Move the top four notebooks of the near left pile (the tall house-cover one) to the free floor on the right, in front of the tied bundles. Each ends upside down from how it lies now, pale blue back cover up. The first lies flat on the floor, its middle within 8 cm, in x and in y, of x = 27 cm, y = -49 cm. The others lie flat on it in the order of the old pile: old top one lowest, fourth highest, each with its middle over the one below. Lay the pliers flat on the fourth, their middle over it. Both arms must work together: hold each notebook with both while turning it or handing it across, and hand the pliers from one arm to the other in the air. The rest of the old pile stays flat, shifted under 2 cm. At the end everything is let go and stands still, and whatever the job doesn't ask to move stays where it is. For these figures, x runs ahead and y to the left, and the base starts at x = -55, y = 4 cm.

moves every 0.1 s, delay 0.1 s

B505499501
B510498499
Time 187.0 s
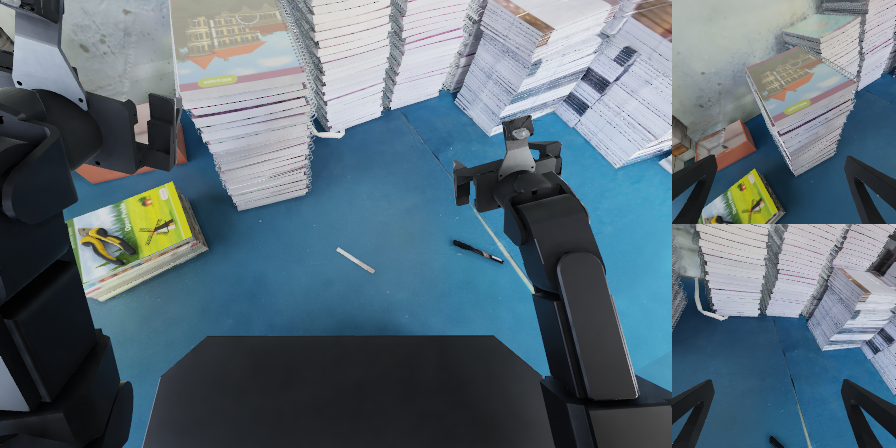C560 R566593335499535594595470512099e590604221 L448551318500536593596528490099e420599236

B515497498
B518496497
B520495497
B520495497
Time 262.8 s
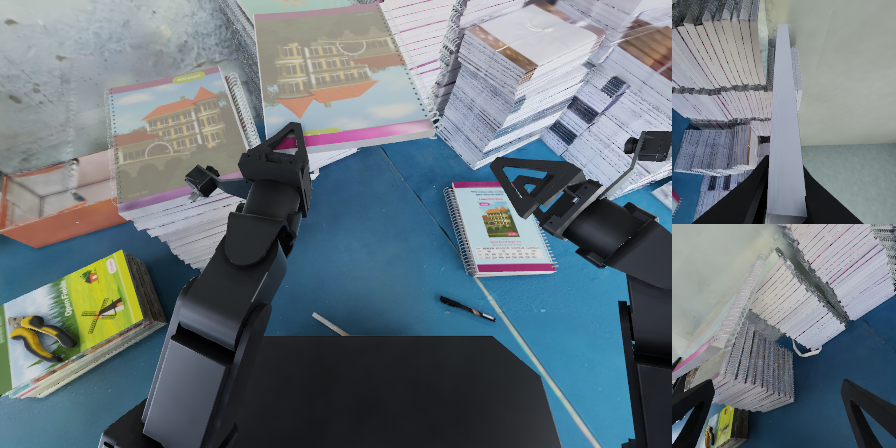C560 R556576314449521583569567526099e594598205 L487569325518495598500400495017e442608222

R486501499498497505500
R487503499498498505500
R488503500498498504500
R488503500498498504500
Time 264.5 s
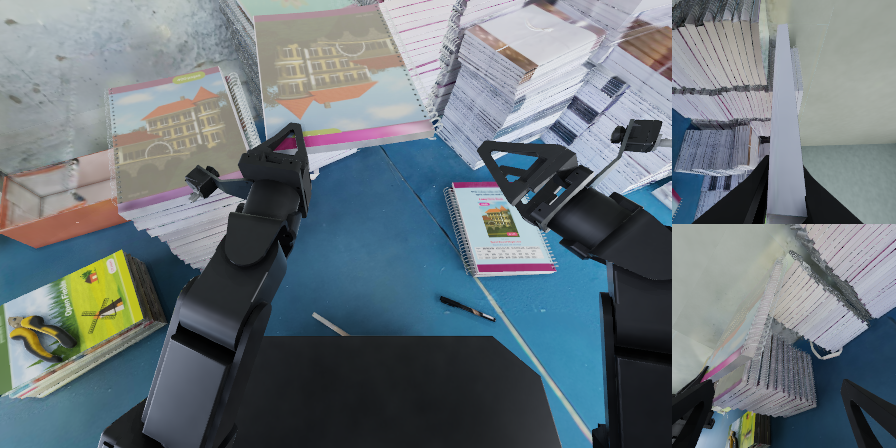C560 R549572315445515582562574527099e589601209 L487569325518495598500400495017e442608222

hold
hold
hold
hold
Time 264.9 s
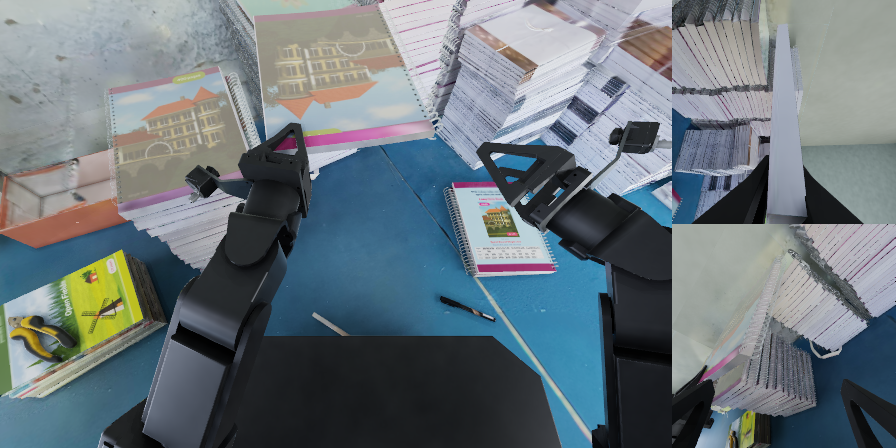C560 R549572315445516582561574527099e588602208 L487569325518495598500400495017e442608222

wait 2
R488498500498502508500
R476497501495505515500
R467494500495505519500
R468488499497505519500
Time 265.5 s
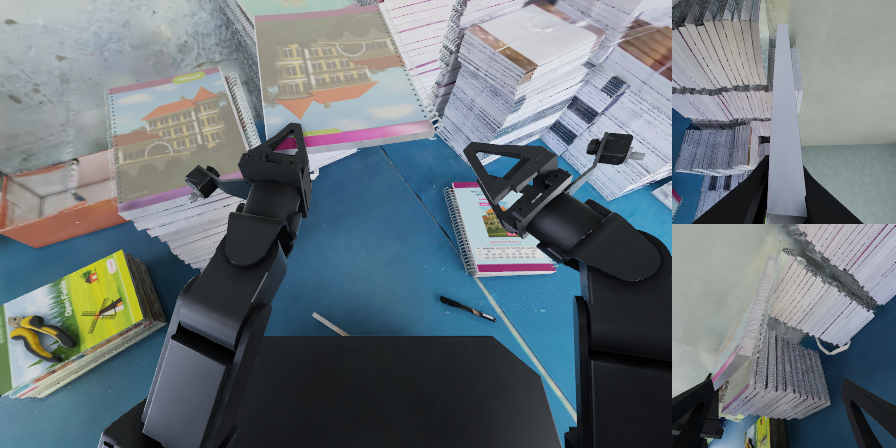C560 R543574316447514584552584519099e579604208 L487569325518495598500400495017e442608222

R471489500497505518500
R470490500496505518500
R471492499495506518500
R471491499496506518500e467499497
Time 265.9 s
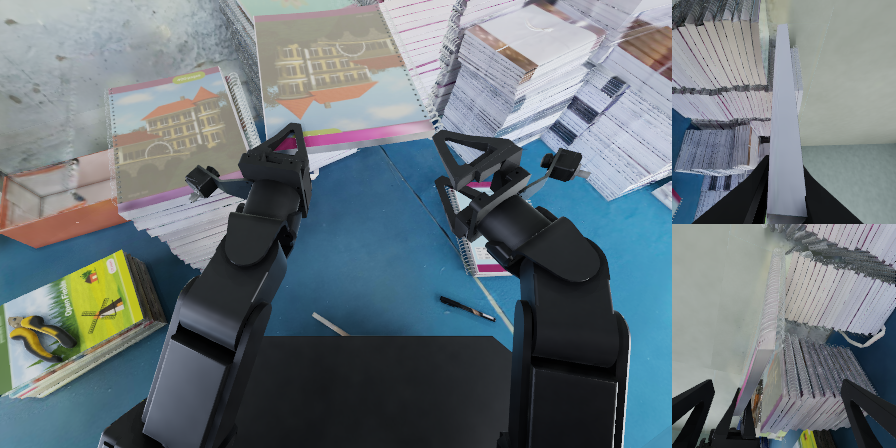C560 R531573316451506587529595509099e561608208 L487569325518495598500400495017e442608222

R472492500496505517500e477498499
R483494499499501508500e498499502 Le497498502
R494495499500500503500e509500503 Le497498502
R490497501498502506500
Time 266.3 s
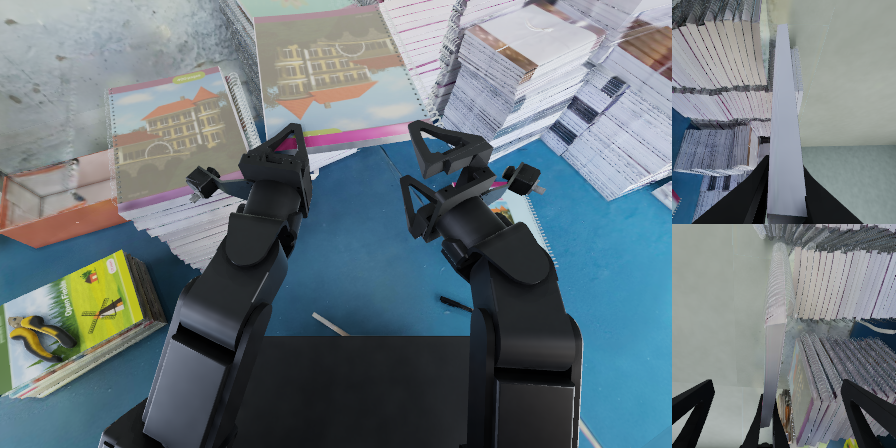C560 R522571317456501590510599503099e551607208 L487569325518496598499400496017e442608222

R485496508498502508486
R478495514498502509486e490501518
R482499523498501504492e507503530
R484497528
